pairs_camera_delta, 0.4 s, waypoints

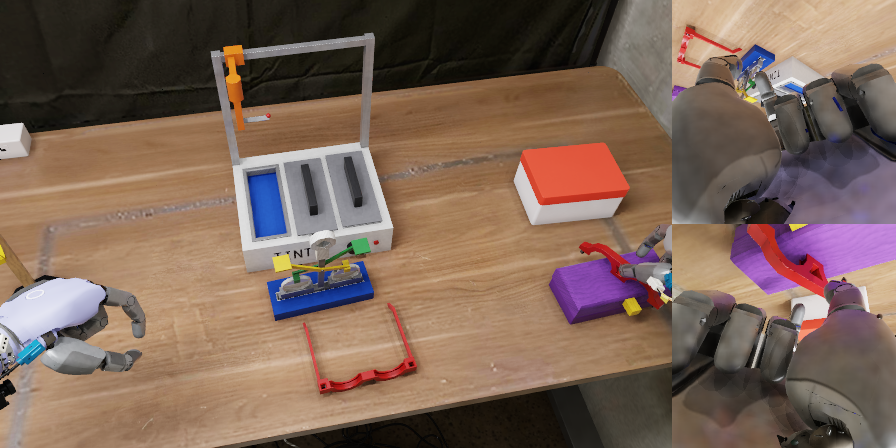R 454 57 932, -16 32 93, -77 55 -32, 28, tips -63 -141 230, -59 -178 231, -30 -142 132, -9 -145 128, 10 -152 121. L -246 148 761, 41 53 74, -4 -80 60, 18, tips -53 158 213, -52 184 214, -24 158 120, -4 160 116, 15 165 107. Camera 885, 0 -61 -79

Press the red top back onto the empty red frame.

R: position x=-4 y=+9 z=+31 rotation rx=-0.2 ry=+1.8 rz=+2.9 grip=+3 thumb thumb_x=+0 thumb_y=+0 thumb_z=+0 index index_x=+0 index_y=+0 index_z=+0 | L: position x=+0 y=+0 z=+0 rotation rx=+0.0 ry=+0.1 rz=+0.1 grip=+2 thumb thumb_x=+0 thumb_y=+1 thumb_z=+0 index index_x=+0 index_y=-1 index_z=+0 middle middle_x=+0 middle_y=+0 middle_z=+0 ring ring_x=+0 ring_y=+0 ring_z=+0
